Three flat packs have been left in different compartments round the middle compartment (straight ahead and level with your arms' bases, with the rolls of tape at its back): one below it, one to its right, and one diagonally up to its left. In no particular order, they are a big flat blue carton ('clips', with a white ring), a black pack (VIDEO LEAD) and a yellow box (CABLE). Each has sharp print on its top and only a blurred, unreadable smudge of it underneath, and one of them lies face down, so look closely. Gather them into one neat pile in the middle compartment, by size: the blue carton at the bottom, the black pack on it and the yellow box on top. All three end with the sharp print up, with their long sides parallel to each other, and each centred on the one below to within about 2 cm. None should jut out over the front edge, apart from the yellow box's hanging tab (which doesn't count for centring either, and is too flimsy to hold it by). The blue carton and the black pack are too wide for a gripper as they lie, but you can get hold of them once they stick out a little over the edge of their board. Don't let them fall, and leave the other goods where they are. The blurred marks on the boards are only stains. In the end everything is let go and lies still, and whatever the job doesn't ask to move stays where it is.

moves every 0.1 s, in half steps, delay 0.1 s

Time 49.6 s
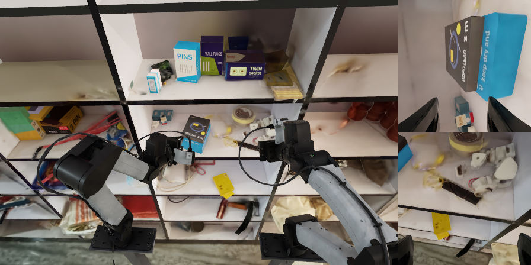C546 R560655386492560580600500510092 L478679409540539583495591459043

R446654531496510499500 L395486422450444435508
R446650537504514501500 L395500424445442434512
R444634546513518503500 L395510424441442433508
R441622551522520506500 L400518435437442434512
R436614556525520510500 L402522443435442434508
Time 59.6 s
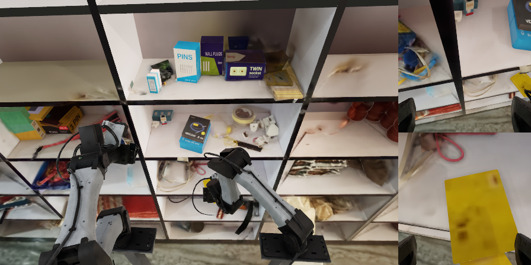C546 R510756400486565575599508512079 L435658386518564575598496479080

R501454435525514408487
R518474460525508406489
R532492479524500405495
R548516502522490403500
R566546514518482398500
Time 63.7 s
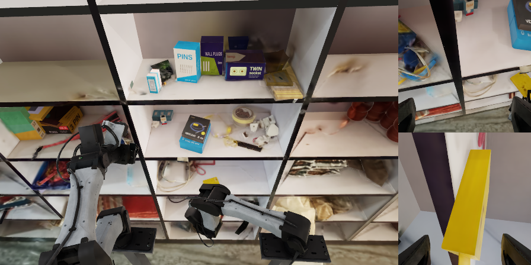C546 R506773398521521595508402520060 L435658386518564575598496479081

R496508516499494498494
R497510505498494499494
R500506500498494499470
R504500499498494499472
R504492501498496499460
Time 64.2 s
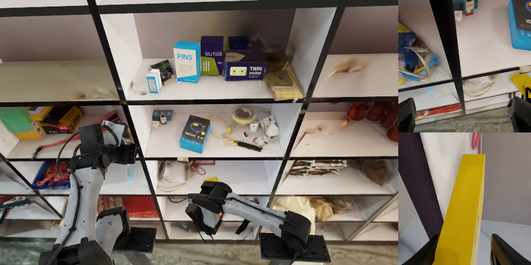C546 R506772401521521596507402519035 L435658386518564575598496479081

R501482504498496501472
R494484508499496502481
R490488509499496502481
R488492509501498504481
R490494509
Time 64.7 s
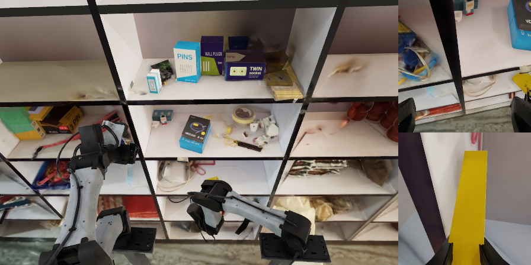C546 R508771400521522595506402521020 L435658386518564575598496479081

R492494508
R492494508
R491494506
R491494506
R491494504
R493496504
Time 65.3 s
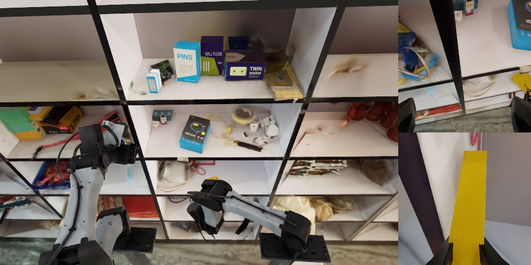C546 R507771401520522595506402521019 L435658386518564575598496479081

R497498503
hold
hold
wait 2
R501478496
R500456494
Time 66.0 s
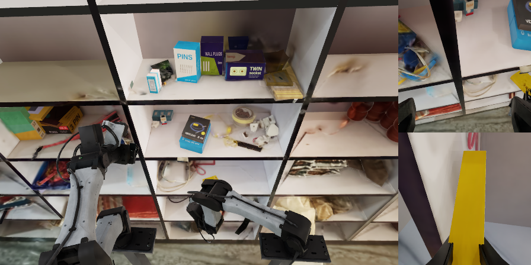C546 R506770401520522596507402521019 L435658386518564575598496479081

R498430486500500508490
R493418481501502518490
R491410465501504541490
R487412452498506556490
R485406436496508571490
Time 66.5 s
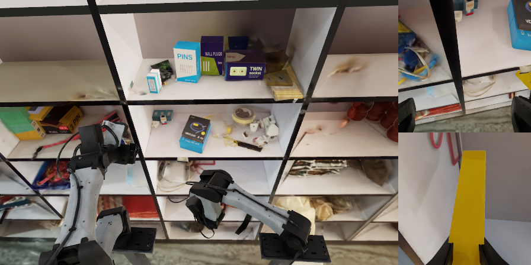C546 R507753400519523595517404520019 L435658386518564575598496479081

R483402428495510582490
R488398424493514589490
R490398424491514591490
R493400425489516592490
R496400424489516590490
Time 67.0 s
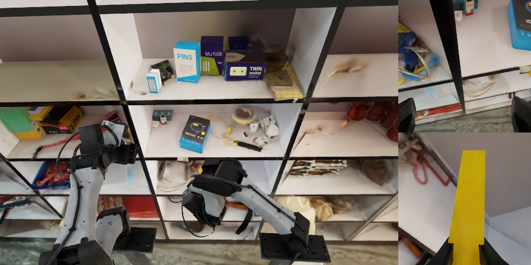C546 R503725388509532594564426519019 L435658386518564575598496479081

R498398428488518588490
R499396432488518586490
R501396442487518584490
R505396447489518582490
R507400457488518580490
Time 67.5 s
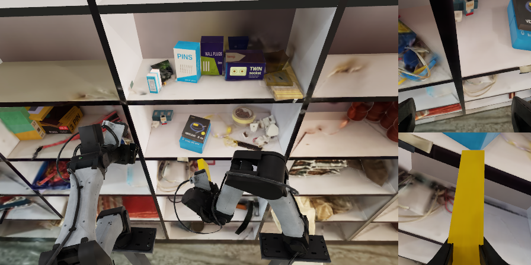C546 R501696377495535593597479513019 L435658386518564575598496479081

R507402465488516578490
R509406479487518576490
R508412492487518576490
R506428515483518575490
R502436537481520575490
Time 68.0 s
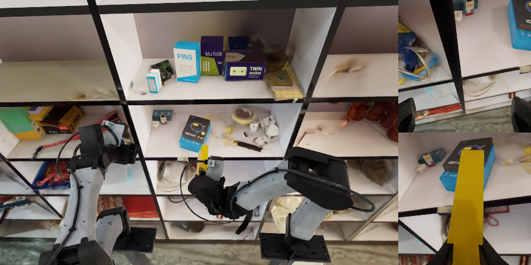C546 R502671374484532593593537503019 L435658386518564575598496479081

R500452570477522576490
R493462589475522579490
R490478604472520580490
R484488612470516582490
R476498614470514580490
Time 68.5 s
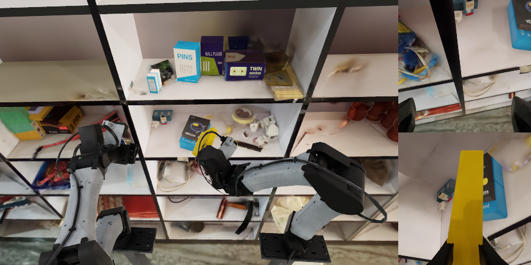C546 R506660391485534593562576482019 L435658386518564575598496479081

R473506611470510580490
R473508600472508576490
R473508594476506573490
R472510559482502550490
R472510528488498532490
